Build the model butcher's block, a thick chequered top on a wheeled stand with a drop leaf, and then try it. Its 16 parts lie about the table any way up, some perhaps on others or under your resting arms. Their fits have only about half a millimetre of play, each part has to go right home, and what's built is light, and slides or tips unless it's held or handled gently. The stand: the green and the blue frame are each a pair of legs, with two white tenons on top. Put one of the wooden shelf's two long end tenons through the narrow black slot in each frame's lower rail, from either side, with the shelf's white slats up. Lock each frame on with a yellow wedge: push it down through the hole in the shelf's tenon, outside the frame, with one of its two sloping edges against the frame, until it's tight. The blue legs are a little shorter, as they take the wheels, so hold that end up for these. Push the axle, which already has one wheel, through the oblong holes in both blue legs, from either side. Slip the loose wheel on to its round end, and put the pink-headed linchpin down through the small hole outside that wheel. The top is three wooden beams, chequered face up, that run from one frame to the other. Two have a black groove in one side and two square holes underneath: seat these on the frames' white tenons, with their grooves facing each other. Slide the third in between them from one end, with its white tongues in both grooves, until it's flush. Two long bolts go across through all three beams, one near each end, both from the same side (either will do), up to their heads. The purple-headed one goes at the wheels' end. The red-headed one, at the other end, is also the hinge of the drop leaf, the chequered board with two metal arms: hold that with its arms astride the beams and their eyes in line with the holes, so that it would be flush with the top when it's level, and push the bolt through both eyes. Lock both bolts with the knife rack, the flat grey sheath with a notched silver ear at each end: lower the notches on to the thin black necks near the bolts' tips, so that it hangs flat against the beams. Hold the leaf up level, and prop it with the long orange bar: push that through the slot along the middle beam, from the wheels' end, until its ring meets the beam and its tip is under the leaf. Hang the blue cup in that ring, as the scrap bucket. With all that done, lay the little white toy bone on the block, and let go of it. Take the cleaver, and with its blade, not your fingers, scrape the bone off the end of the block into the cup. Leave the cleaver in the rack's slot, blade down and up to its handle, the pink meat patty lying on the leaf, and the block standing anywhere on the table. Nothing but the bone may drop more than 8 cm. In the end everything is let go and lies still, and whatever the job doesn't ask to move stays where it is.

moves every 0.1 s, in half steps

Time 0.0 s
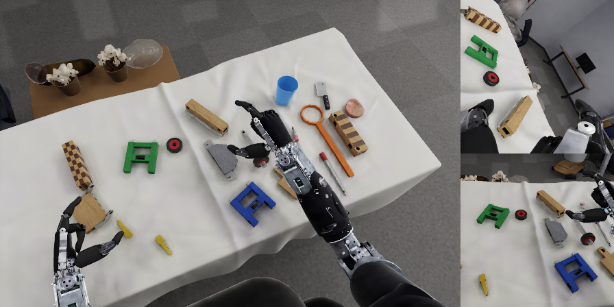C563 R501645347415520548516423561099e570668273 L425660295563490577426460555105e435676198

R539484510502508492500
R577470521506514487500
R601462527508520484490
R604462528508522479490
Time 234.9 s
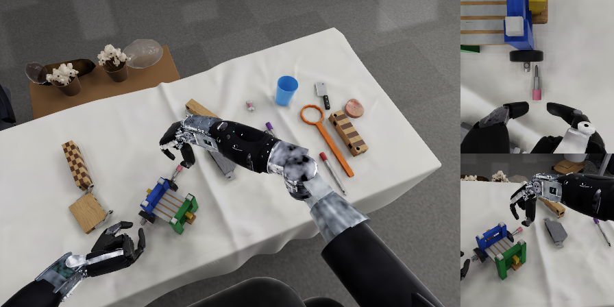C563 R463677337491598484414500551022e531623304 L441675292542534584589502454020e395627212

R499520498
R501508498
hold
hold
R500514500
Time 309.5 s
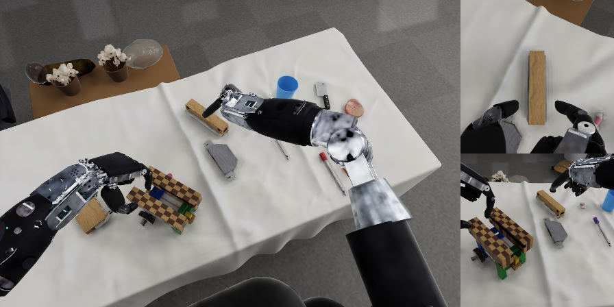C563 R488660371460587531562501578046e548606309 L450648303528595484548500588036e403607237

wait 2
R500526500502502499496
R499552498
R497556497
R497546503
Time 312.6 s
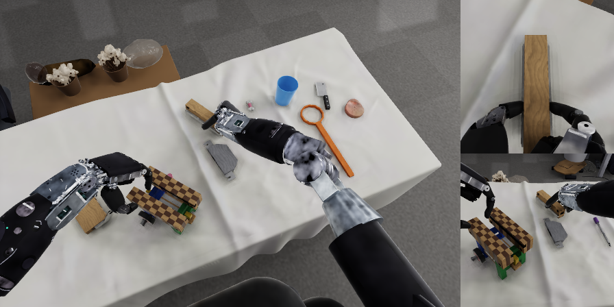C563 R485680374461586532563500578029e538621306 L450648303528595484548500588036e403607237

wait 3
R501486498
R501472498
R503450497
R504434493
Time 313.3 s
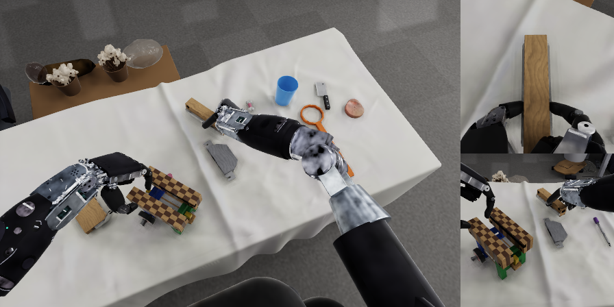C563 R486674372462587531562500578029e541616308 L450648303528595484548500588036e403607237

R501454496
R499480502
R499494502
R499494504
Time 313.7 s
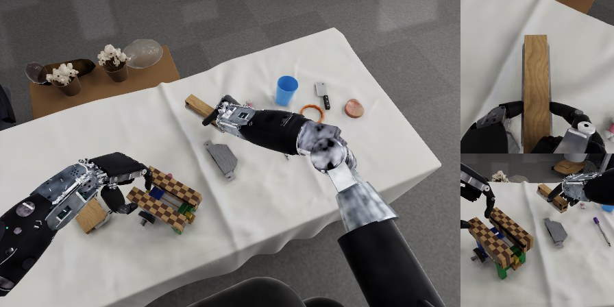C563 R486671371461587531562500578029e544613309 L450648303528595484548500588036e403607237

R499494504
R499494504
R498496501
R498496501
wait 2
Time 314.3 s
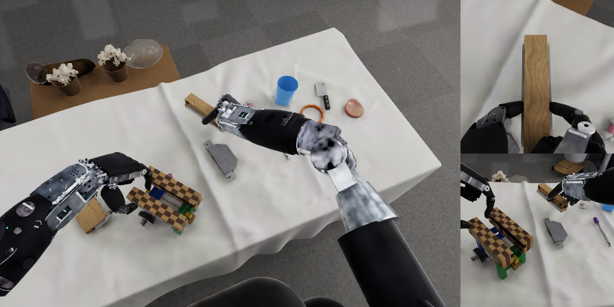C563 R486670371461587532563500578029e544612309 L450648303528595484548500588036e403607237

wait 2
R501488498505486495490
R502478499511472490490
R506474500514464485490
R507474498515458481490
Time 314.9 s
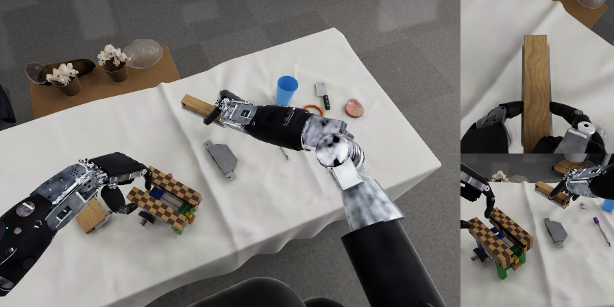C563 R486666371461587530543489589029e545607309 L450648303528595484548500588037e403607237

R505472497516452477490
R506472500517450475490
R506474500518448472490
R507474498517444465490
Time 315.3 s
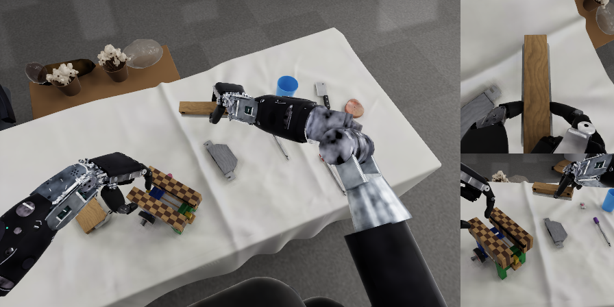C563 R486660370467591526502473596029e545600308 L450648303528595484548500588037e403607237

R507474496519444460490
R507474496521446458490
R508476492521448454490
R511478490522450450490
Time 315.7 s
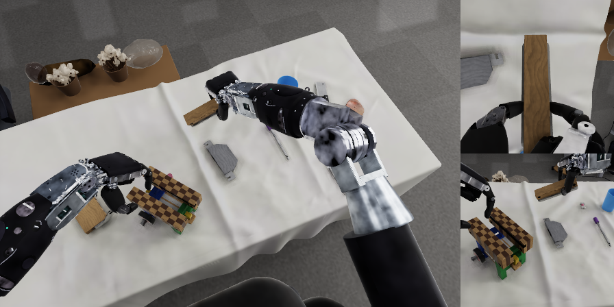C563 R488655369487594531454466582029e541593306 L450648303528595484548500588037e403607237

R511482489526454449490e494472490
R514486485528458448490e498472491
R515490481527464451490
R518494480531468452490
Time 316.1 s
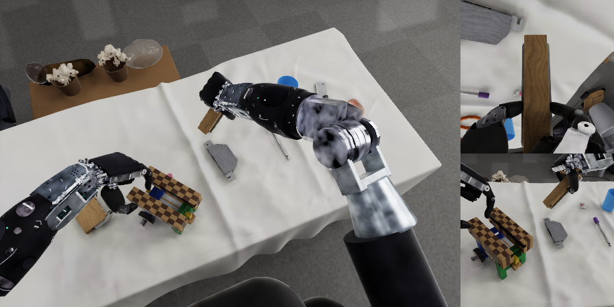C563 R491652366510586550421476556029e539586303 L450648303528595484548500588037e403607237

R518500480535472453490
R518502480535476455490e491480487
R515510481533478461490e495492495
R515518483531484469490
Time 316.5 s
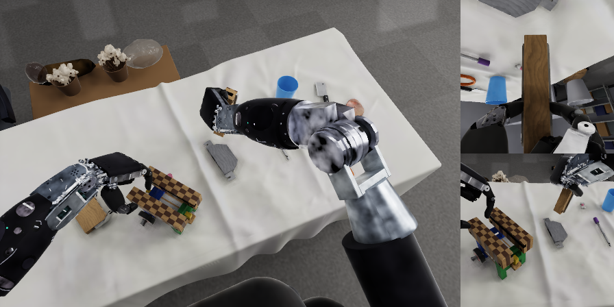C563 R495653362522565573408490537029e535583300 L450648303528595484548500588037e403607237

R512524487528486472490
R507526489527488476490
R505532495516494486490e497528512
R505542497e511534520
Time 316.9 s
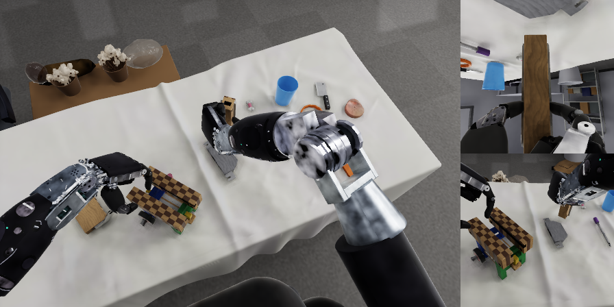C563 R495658360525549584404498529029e531585300 L450648303528595484548500588037e403607237

R506526502
R504508501
hold
hold
R502504501
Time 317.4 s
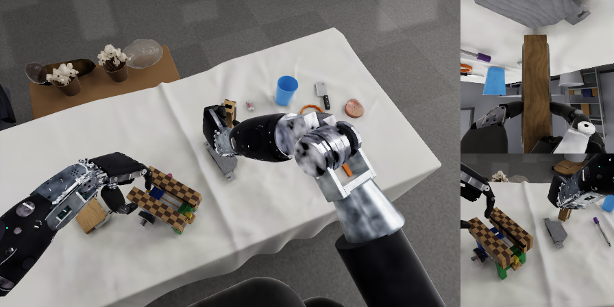C563 R496661360525550583405498530029e532588301 L450648303528595484548500588037e403607237

R504510501
R502512501
R502510501e521516514
R502510501e527520515
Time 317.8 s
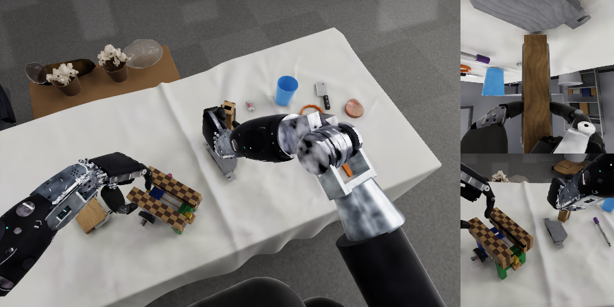C563 R496663361525549583404498529029e534590303 L450648303528595484548500588037e403607237

R506514502498502501490
R502508501
hold
R502504499
R502504499
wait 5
R501502498498500499521
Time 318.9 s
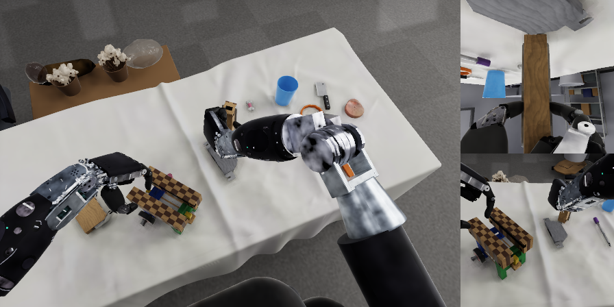C563 R496664361525550583405498530029e535591304 L450648303528595484548500588037e403607237

R501502498498500499521
R501502498498500499516
R499498502500502500505
hold
